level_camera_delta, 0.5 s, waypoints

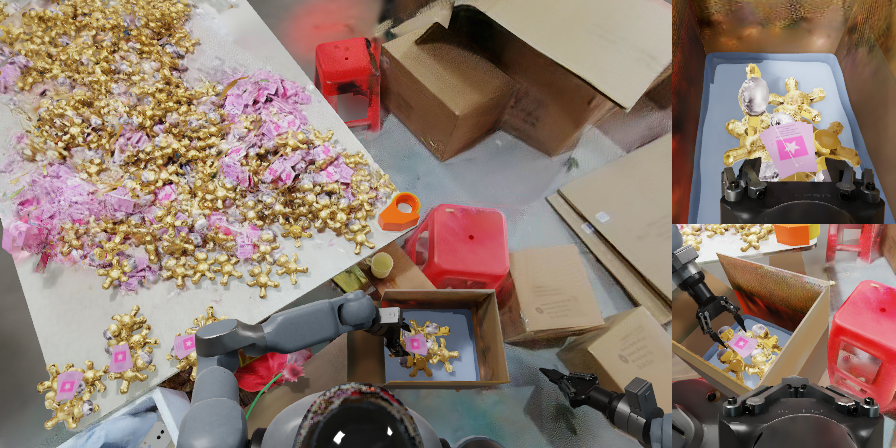R 505 1066 96, -44 75 49, 84 15 53, 0. L 221 1299 198, 58 80 -16, -13 -11 -99, 71. Camera 1470, 0 91 42, 100 0 0

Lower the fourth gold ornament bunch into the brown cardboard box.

R500500500 L384348532498495480501
